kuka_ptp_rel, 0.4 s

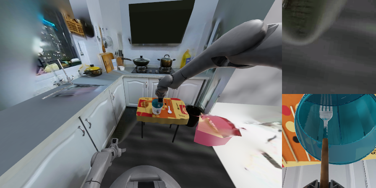R joints 70 -14 -152 -91 -11 -14 37, 752 -184 212, 70 -18 -70, 25 97 0, 10. L joints 67 0 0 -102 1 55 1, 441 235 -182, 51 2 -86, 1 -100 -2, 119. Base. Camera 42 27 662, 86 -1 -51, -2 -100 -1

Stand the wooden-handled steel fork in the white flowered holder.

R: PTP_REL {A1 -0.69, A2 0.20, A3 -0.06, A4 0.35, A5 -0.10, A6 -0.41, A7 -0.17}
R: GRIP(0.0)
